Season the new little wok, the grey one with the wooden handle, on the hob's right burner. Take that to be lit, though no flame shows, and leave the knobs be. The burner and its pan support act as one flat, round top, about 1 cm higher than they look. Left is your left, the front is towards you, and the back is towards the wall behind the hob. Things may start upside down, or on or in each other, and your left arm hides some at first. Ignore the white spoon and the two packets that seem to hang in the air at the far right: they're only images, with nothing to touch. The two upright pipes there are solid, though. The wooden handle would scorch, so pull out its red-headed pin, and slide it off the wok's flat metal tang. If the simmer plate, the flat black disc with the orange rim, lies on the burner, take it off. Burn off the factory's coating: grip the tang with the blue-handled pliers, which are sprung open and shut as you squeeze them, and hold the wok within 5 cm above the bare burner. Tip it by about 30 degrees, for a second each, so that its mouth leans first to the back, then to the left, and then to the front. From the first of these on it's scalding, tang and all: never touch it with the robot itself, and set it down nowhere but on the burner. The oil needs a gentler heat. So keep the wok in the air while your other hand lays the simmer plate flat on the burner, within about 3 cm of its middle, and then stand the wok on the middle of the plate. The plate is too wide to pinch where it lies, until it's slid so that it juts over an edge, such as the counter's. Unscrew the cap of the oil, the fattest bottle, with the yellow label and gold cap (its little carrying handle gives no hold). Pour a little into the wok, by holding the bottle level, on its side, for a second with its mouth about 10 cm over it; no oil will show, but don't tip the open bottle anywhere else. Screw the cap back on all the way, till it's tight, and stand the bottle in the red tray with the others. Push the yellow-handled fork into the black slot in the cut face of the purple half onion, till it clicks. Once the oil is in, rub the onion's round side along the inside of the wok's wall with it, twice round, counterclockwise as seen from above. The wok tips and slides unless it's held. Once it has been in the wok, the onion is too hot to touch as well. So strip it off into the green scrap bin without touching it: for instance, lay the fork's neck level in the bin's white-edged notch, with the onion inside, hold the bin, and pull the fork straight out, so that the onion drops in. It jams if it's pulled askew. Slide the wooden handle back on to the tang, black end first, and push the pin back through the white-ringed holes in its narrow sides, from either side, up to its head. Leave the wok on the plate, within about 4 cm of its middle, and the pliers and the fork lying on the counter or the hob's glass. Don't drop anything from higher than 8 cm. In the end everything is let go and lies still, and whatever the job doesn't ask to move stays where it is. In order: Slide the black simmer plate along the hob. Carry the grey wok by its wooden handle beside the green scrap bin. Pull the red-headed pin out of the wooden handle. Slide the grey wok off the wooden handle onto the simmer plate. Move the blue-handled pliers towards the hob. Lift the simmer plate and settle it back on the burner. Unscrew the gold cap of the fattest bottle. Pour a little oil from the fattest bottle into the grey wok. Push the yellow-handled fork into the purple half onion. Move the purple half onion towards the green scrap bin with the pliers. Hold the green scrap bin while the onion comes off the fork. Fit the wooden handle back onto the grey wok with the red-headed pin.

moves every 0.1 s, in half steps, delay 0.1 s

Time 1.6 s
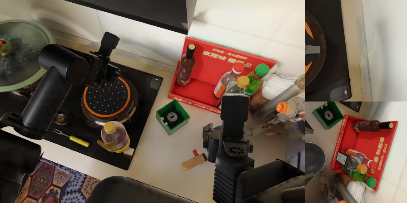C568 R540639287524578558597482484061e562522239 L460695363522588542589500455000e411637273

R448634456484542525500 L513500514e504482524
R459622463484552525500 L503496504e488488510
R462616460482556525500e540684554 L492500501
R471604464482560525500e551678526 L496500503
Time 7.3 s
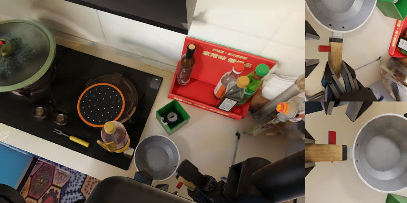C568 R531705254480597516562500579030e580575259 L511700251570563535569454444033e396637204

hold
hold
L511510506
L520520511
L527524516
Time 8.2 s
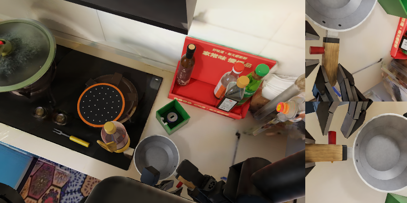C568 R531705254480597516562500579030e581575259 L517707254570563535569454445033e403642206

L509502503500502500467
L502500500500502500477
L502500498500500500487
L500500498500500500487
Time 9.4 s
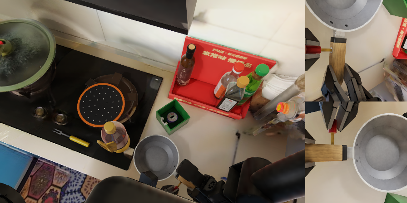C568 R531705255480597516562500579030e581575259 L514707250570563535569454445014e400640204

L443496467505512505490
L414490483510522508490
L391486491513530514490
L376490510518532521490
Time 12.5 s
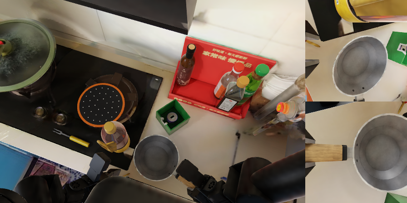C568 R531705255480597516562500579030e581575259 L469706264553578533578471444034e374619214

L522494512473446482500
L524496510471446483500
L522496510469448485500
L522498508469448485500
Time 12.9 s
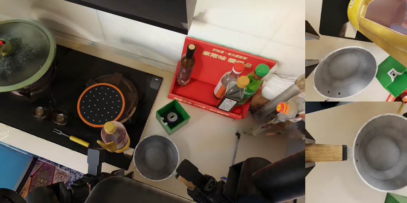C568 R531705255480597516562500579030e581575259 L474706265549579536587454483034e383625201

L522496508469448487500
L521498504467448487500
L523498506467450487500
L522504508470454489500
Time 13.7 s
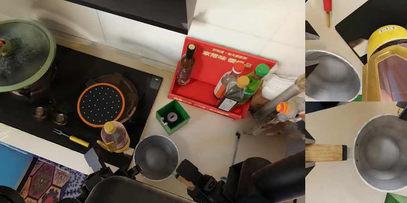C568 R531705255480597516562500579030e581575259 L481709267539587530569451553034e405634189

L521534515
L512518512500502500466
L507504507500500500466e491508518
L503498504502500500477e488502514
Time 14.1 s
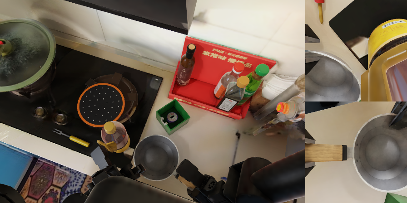C568 R531705255480597516562500579030e581575259 L484714269539587529569451553014e405638195

hold
hold
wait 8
R500498500498500498490
hold
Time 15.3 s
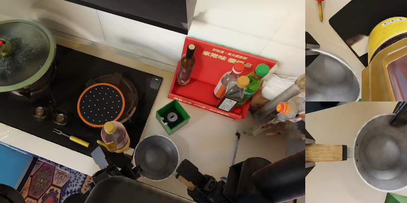C568 R531705254480597516562500578030e581575258 L484714269540587530569450552004e404638196

R509494494e529504483
R518492487e544504472 Le479502522
R522490484 Le476502527
R523488482
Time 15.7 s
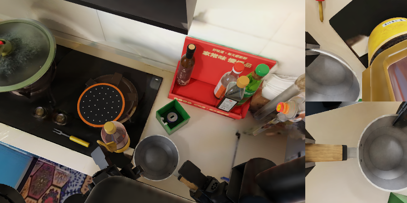C568 R533704253481597515562500579030e585575255 L484714269540587530569450552004e402638197

R536482473
R545480468
R552480485495508493490e526470475
R552482507489514486490e506464489 Le490502514
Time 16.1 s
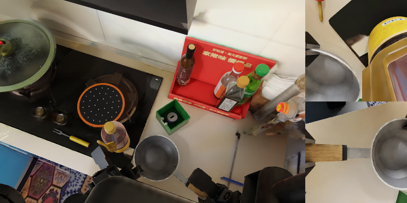C568 R541701247482597514562501578030e590571252 L484714269540587530570450552004e400638199

R551484558479524475490 L500472500e484496511
R555488592469532465490 L500444500
R539490629480540467490 L506420509504502497497
R528496635491546473490e455516532 L502414514505504495497
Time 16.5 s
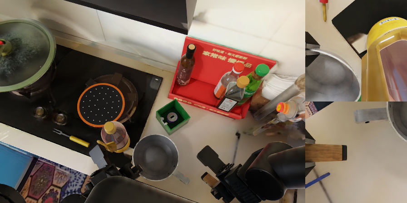C568 R552699256502600496578501563030e584565255 L483708269538587530570452552004e398637201

R500512618517546491490e516540499 L497406531513508496497
R469524599538546508490 L493404544518512497497
R457528565546542516490 L493402550521514494497
R453526557550538518490 L491400554523514494497
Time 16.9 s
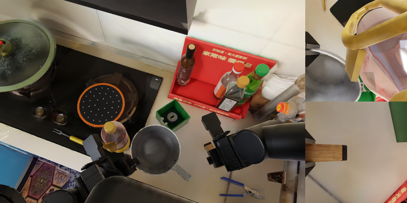C568 R551701280507599510594490533030e584571256 L482691275542584534572446544004e392634204

R451528545550536520490 L491400552522514496497
R449530546550534520490 L491400552522514496497
R455538534539530515490 L491398554524514496497e468486540
R462544527531526513490 L489400553524512496497e471486542
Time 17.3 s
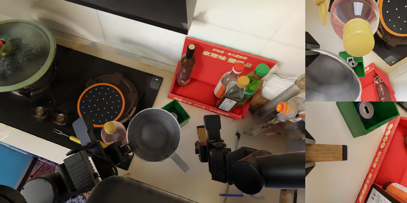C568 R542705293502589545600495506030e590587251 L480672285548578541574439529004e384631212

R476548516519514507490 L488402557522512496497
R488554500507506505490 L486404559522512496497
R496550501 L472424574521508492497
R498548500 L462446584516502487497
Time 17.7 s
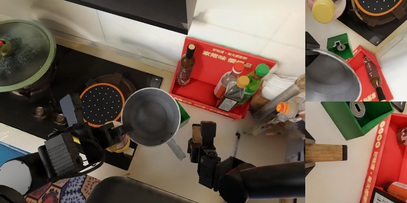C568 R538714296502583555600500496030e587601250 L477655296554570546573434515004e378627221

R498526500500498500521 L446492585506494489497
R498508500500500500521 L443522581498490488497
R500500502502500500519 L441550571492484487497
R501500504502500500506 L443558567489480486497e511514494
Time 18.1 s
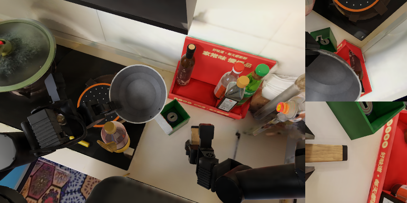C568 R538719295502583555600500496047e585605249 L468654312558564550566427516004e373623225

R501472496 L446564552484470489497
R500444490 L448562548480462491497
R499446492501476492500 L459558530477458494497
R497462496502454487500 L465552518477454498497
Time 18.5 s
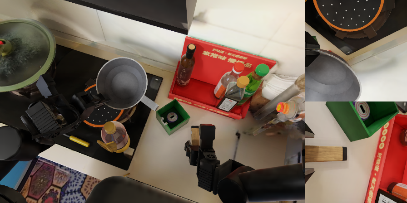C568 R537713293501584555600500499050e587601250 L455668322550568554556427540004e378627223

R500480498501434482500 L476542504478454500497
R498490498500422478500 L483538497478456502497
R500494500502418475500 L489532494478456502497
R502494502502420475500e478450522 L489532496478456502497
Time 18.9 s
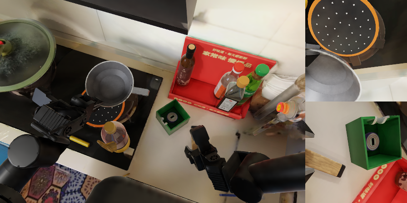C568 R535710291484585551588489546050e585589255 L448679323528579554540439569004e388636220

R504496499500420476500e481458518 L491538497482460501497
R502494500500420478500 L492544499484462503497
R501494496500420480500 L500548500490478500497
R505496491498420478500 L509546505497494496497
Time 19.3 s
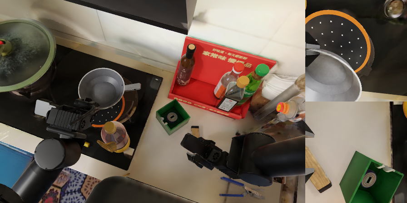C568 R534710288471589536544479587050e579580259 L444688322511587548520451585004e399644219

R510496486494420479540e479474510 L504528501
R509494484493418481540e489480504 L504508499
R509492482491422485534 L506496501
R506492477491420483515 L504496501
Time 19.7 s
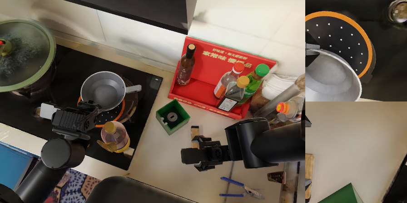C568 R535710283468594512485483597085e573575262 L444694322510587547518451585004e401645219

R513494471489420482505 L504496501e491496506
R514494467485420482500e481498507 L504496501e491496506
R519494468485420484500e500510500 L503494504
R513494469486422490500 L503492506
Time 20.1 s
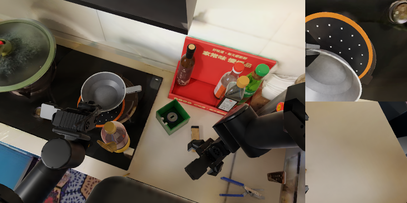C568 R538708275482597485431498572095e566574265 L444694321510588547518452586004e400645220

R515496469486420490500 L503492506
R519498468486418490500e498528500 L503494504
R519500470489420494500e504532499 L503494504
R519502472489420496500 L503494504
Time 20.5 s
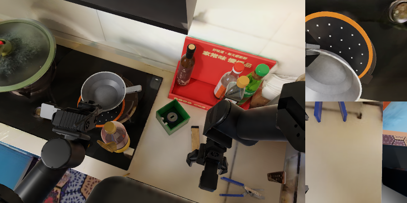C568 R543707268503595470403510520095e565578266 L444694322511588547518452586004e400645220

R524502473487420498500 L503494504
R526502475488418500500e498530498 L503494504
R530502476488418502500e504526497 L503494504
R528504475488420502500 L502494502
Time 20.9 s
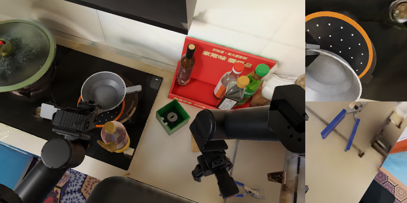C568 R550707263524593471409511460095e564583266 L444694322511587547518451585004e400645220

R528504475488420502500 L502496502
R530502474488418502500e502510498
R530502474489422504500
R527502471487426504500
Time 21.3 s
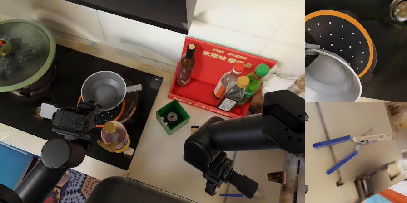C568 R558708259537591483447506415095e563585266 L445693322511587548518451585004e400645220

R524500477490444500500
R520498484494460499500e515510495
R509500494496480501500e517510493
R498502490
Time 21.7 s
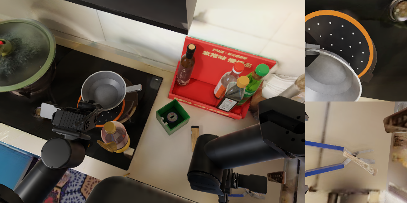C568 R562708256542591492481500402095e564586265 L445693322511587548518451585004e400645220

hold
hold
hold
R508514499500500500483 L500510498502500500497
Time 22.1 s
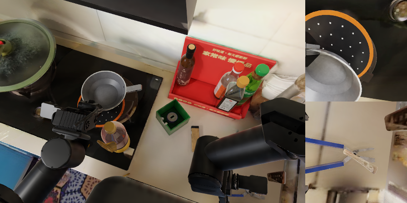C568 R562709255541591492482499402095e565587265 L445693322511587548518451585004e400645220

R515530495500500500483 L502520498
R521540490500502498487 L501528494502500500497
R518542489e529552481 L501528494
R516540489e534552476 L499518494500500500533
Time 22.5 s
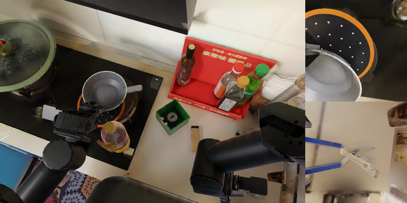C568 R565714255542591492482500402078e566591264 L445696322511586550518448584004e401645219

R512538486 L501510494500500500533
R505518491498502502478 L501504496498500500526
R502502498500500500478 L501506494498500500509
R500496502500500500471e525518483 L497482482
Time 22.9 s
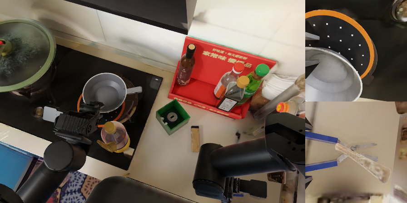C568 R567719253541591492481499402067e571598261 L445697322511585551518448583035e401645218

R498494502500500500482e531522480 L494460468
R493496495500502502476 L485446482508498490500
R491498497500500502483 L478442504517498483500
R498498500500500500460 L456464504514502477494
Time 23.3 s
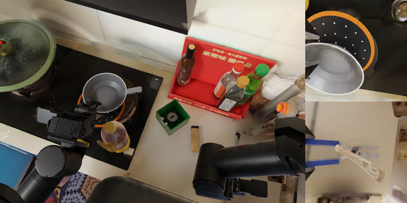C568 R566718253541591492482500402040e574600258 L444688320516582556515442580036e398642214

R500500500500500500464e514514487 L440486496512506474494
R500472500500500500470e523494490 L421522455490508488500
R497446496498502500470 L422548414469512499500
R492430522496508503470 L428560405478520500500
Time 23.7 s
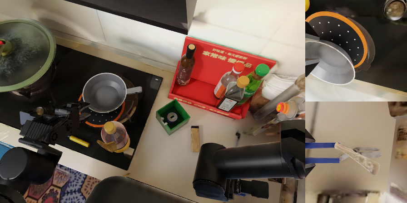C568 R566715252541591491482499402031e577599257 L435685317531577555510439579031e388632206

R489426541494516503490 L431564411491524495500
R475434576489532506490 L448562444515520495500
R463446602481544509490 L470552481539516493500
R457452625483546509490e433458536 L492544499549514489500
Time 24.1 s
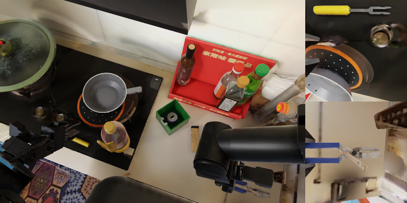C568 R562702259535590475465488407031e575589260 L426694306543572555520433572031e381621200

R456452621483548509490 L499540506549512487500
R456454617488544512490 L504534513551512487500
R455456615493542516490 L507532517551512489500
R448458609500540520490 L505530515539508491500
